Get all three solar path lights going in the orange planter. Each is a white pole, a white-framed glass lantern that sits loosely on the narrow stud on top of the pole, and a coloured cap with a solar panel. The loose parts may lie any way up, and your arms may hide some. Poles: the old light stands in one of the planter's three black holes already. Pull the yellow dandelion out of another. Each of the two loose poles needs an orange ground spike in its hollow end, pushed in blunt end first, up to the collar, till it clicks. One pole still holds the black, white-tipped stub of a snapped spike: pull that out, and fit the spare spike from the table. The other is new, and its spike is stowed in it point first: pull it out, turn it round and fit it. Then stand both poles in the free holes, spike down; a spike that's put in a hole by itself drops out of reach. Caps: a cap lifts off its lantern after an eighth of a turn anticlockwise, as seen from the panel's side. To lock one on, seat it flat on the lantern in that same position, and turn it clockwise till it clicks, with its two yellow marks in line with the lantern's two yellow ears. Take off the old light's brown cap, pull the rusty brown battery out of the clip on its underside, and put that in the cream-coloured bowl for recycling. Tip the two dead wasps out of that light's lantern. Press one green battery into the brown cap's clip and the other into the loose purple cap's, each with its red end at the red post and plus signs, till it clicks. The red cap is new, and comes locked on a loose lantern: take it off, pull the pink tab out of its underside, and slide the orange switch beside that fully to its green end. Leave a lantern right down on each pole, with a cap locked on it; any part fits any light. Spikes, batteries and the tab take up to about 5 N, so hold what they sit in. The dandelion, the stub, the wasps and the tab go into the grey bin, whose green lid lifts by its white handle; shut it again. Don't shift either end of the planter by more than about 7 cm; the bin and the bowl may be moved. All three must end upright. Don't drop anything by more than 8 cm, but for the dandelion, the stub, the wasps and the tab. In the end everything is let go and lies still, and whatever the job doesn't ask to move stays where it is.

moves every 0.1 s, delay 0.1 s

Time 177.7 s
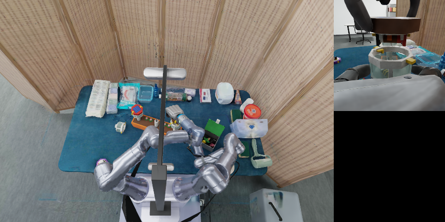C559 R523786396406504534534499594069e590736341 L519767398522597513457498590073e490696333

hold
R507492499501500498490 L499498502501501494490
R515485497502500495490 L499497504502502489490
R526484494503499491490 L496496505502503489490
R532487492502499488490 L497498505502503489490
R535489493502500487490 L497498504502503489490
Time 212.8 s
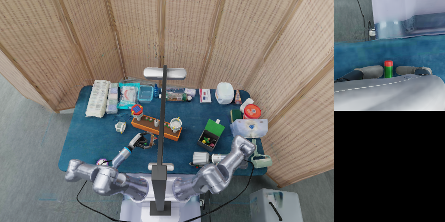C559 R557832344497596474400499510021e599727337 L480800372599487494507510599073e392751314

hold
hold
hold
R500500501500500500475
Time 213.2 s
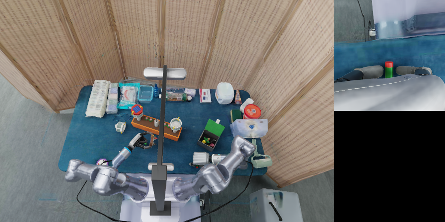C559 R557833344497596474400500510021e599728336 L480800372599487494507510599073e392751314

R500500501500500500475
R500500500500500500491
R500500500500500500491
R500500500500500500491
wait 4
R499487500
R499475500
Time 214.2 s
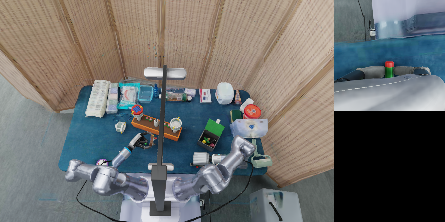C559 R557832344497596474401500510013e599727337 L480800372599487494507510599073e392751314

R490473505494505502491
R482477508489510504491
R477480512488511506491
R476484512487512506491
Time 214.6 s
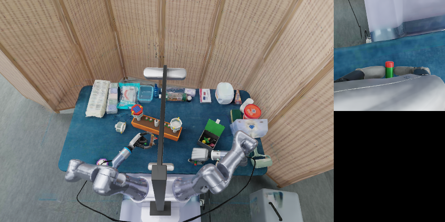C559 R552822346490593464402497520013e598719339 L480800372599487494507510599073e392751314

R474485512487512506491
R474485511487512506491
R475486512487512507491
R475486512487512507491
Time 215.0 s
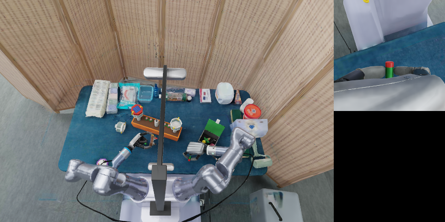C559 R543816350475584451407494536013e595716342 L480800372599487494507510599073e392751314

R474486512487512506491
R474485511487512506491
R475486511487512506491
R475487511487512506491
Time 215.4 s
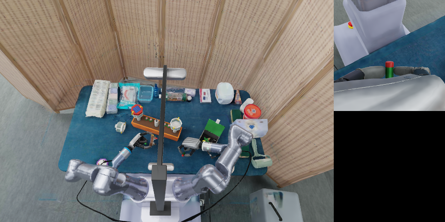C559 R531810355456567441417494556013e592714345 L480800372599487494507510599073e392751314

R476488511487512506491
R478489510486512506491
R479491508486512506491
R480492507487512507491
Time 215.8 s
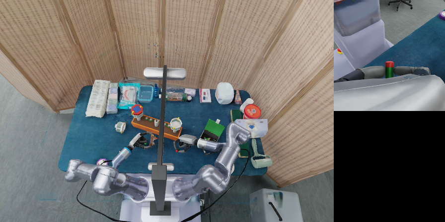C559 R522805360439550439429500570013e589713347 L480800372599487494507510599073e392751314

R481494507486512507491
R483496507486512506491
R484497506486512506491
R484498505486512507491
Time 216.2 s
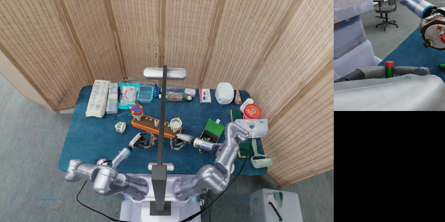C559 R515802363424532443442509581013e588715348 L480800372599487494507510599073e392751314

R484498505486512506491
R485498505486512506491
R484497505486512507491
R484497505486512507491
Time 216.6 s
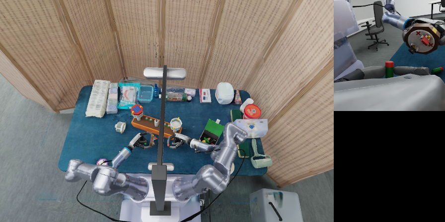C559 R508801365413513453456521587013e587717348 L480800372599487494507510599073e392751314

R485498504486512506491
R486498505486513506491
R486498504485513507491
R487499504485512507491
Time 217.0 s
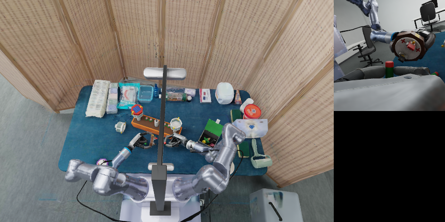C559 R503800368405497469470535589013e586720349 L480800372599487494507510599073e392751314

R489500503486512507491
R490500502486512507491
R491500501485512507491
R492501502486512506491
